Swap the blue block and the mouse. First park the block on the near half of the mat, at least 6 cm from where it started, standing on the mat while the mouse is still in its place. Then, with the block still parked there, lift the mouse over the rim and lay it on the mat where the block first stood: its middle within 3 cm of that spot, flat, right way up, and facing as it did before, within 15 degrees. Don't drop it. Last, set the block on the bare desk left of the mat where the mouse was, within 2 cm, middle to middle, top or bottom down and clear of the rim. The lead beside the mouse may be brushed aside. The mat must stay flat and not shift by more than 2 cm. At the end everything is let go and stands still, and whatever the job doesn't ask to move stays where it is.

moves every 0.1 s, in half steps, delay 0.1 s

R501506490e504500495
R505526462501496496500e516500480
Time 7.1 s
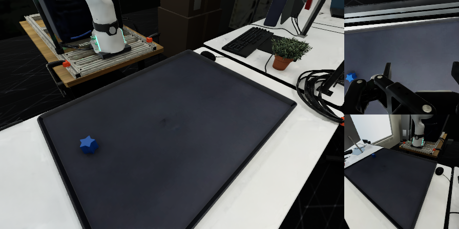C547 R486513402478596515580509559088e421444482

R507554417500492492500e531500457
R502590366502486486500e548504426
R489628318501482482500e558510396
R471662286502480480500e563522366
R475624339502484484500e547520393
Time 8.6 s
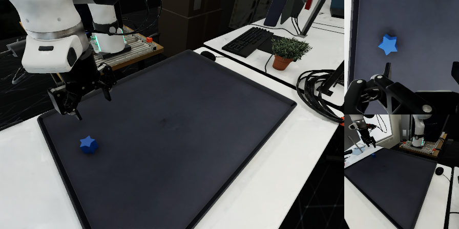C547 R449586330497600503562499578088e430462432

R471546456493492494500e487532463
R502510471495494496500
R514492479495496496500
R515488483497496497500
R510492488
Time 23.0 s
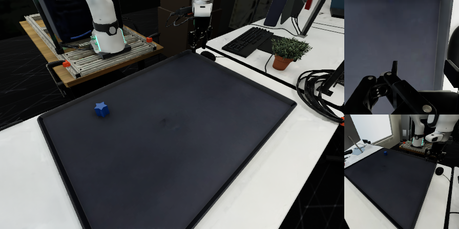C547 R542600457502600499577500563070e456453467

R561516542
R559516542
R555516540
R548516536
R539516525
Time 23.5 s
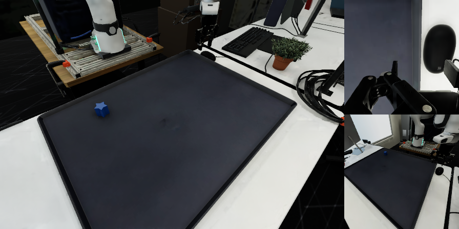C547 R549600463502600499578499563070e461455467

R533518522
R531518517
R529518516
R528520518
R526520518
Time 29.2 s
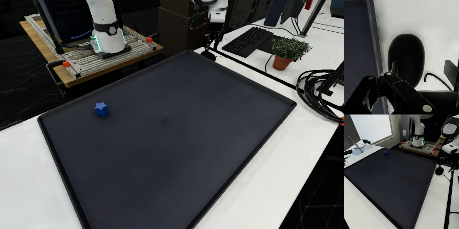C547 R561611474500600500578500562070e475465467

R509516498
R504516499
R502516501
R500516500
R499516502
R500502500
R500488500502502501500
R497488497
R493488494
R488492490
R485494486
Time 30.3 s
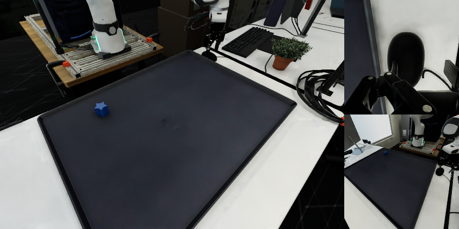C547 R562611474500600499578500562070e475465467

R483494485
R481498486
R480502488
R483502493
R487500496
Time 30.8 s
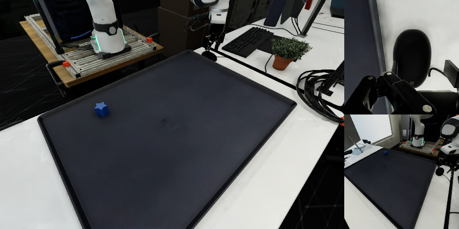C547 R561612471499600499579501561070e475466466

R490498499
R492494500
R494492498
R494492498
R494492498
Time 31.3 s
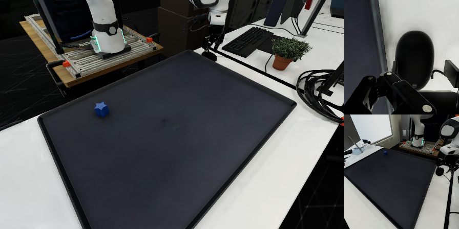C547 R560612471499600499579501561070e475466466

R494492498
R494492500
R494490500
R495490503
R497490503
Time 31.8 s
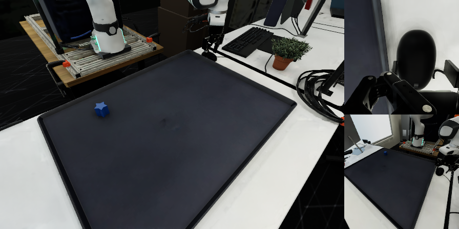C547 R560613471500600500579500562070e475466465

R497492503
R497496503
hold
hold
hold
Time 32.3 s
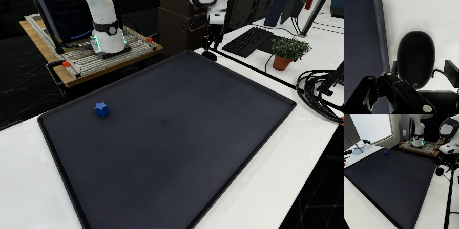C547 R559611471500600500578500562070e474465466

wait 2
R501508498
R501514498
R501514498
R502520499
R503524497
R505526497
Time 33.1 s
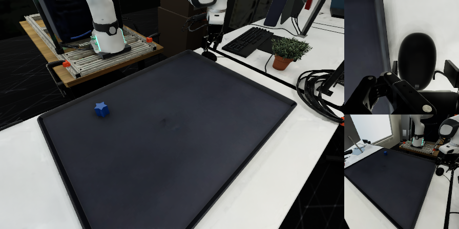C547 R558612471500600500579500562070e474465466

R507528498
R509528496
R507526496
R507524496
R507524496
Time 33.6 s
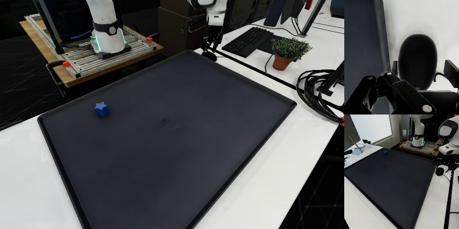C547 R558613471500600501579500562070e475465465

R507524496
R507524496
R505522495
R506522493
R504520493
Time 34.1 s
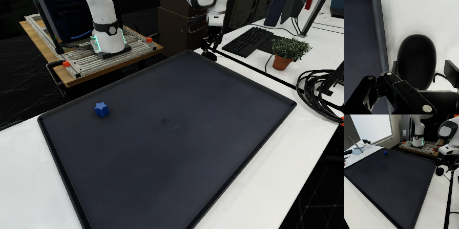C547 R559614472501600501579499562070e475466465

R502516492
R500510492
R498504491
R498496493
R498492493
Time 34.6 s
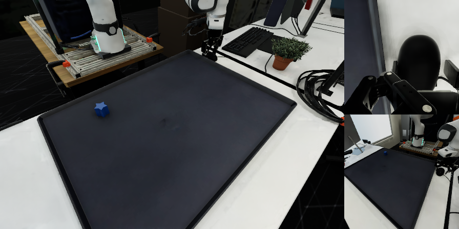C547 R560617472500600501578499562070e477468465

R498492493
R498492493498500501460
R498492493498502501460
R497490495498502501460
R498490506499502502460
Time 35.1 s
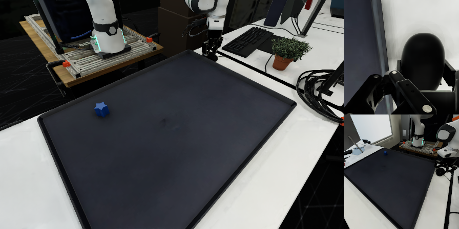C547 R559617470500600500578500562060e477468465

R498490508499500502460
R498490508499500502460
R498490508
R500490506
R501490504
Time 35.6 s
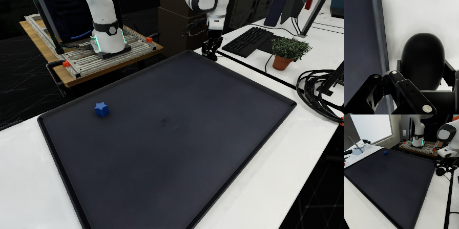C547 R559617470499600500578501562060e477468465

R503492503
R502494501
hold
hold
hold
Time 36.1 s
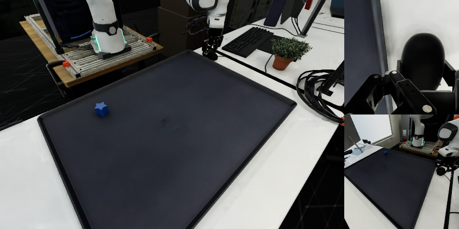C547 R559615471499600500578501562060e476466465

hold
R498474499
R497448497
R485430486
R475424472
R453442452
R437462437
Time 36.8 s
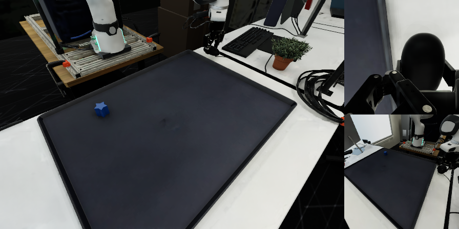C547 R559606468500600498579501561060e471462465

R431480435
R430492432
R433496435505496497490
R435496434505496495490
R453496452504496493490
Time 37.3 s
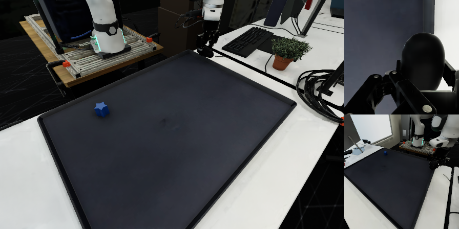C547 R546604453497600499580504561059e463457463

R456496450504496493490
R455496446504496493490
R449496436502496492490
R461494447502496492490
R458494442502496492490
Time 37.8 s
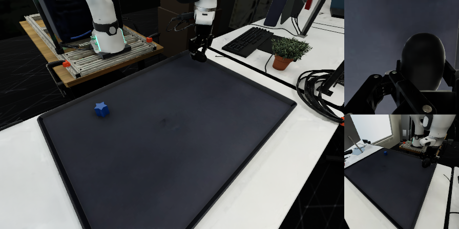C547 R536604442496600499580504560059e457455461

R457494440502496492490
R451496430503496490490
R462496444501496490490
R459496441500496492490
R455496438500496492490
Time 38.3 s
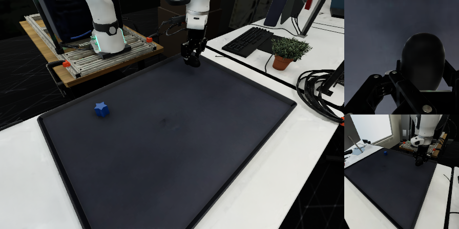C547 R528604432496600500580503561059e453454459

R451494430500496492490
R462494442500496492490
R459496439500496492490
R458496436500496492490
R452496428500496492490
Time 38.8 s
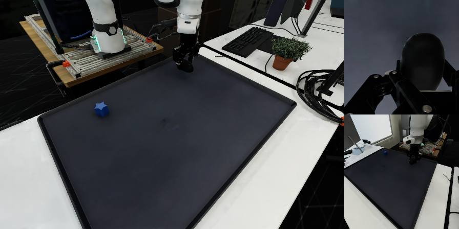C547 R518604421496600500579503561059e449453457

R462496442500496492490
R462496437498496491490
R458496436498496491490
R452496428498496491490
R461496439498496491490
